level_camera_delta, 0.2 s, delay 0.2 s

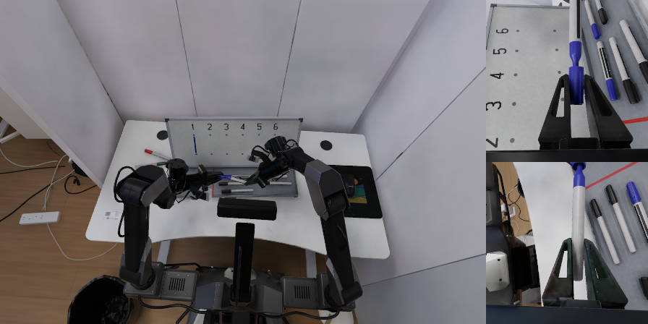R 41 912 453, -74 67 -10, 27 42 87, 12. L -67 917 479, 88 29 37, -10 88 -45, 15. Camera 1059, 2 86 51, 100 -3 0

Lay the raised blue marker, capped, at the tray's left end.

R490499502500500502488 L528499491500501500485
